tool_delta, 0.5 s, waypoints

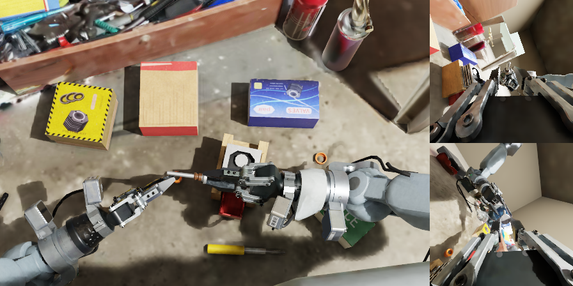R -11 928 183, -99 -13 9, 16 -90 40, 22. L -80 927 179, 85 -11 52, 9 -93 -35, 31. Camera 1177, 0 97 26, 100 0 0

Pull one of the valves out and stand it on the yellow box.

R500500500500500500478 L502502522499500500498
